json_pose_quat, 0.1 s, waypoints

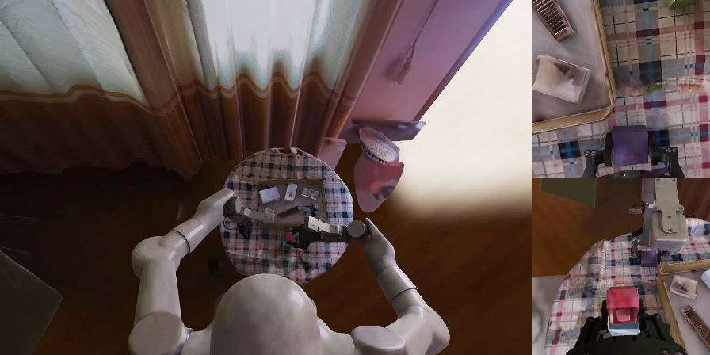R 369 -81 146, 0 86 -50, 100 -1 -1, 31. L 440 92 19, -2 -26 -97, -100 8 0, 39. Camera 62 20 1353, 42 0 -91, 5 -100 2
{"right": {"position": [0.369, -0.081, 0.146], "rotation": [0.353, -0.617, -0.610, -0.352], "gripper": 0.031}, "left": {"position": [0.440, 0.092, 0.019], "rotation": [0.097, 0.674, -0.727, 0.090], "gripper": 0.039}}

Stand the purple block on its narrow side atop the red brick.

{"right": {"rotation": [0.352, -0.613, -0.613, -0.352], "gripper": 0.018}, "left": {"position": [0.442, 0.092, 0.032], "rotation": [0.100, 0.671, -0.730, 0.090], "gripper": 0.025}}
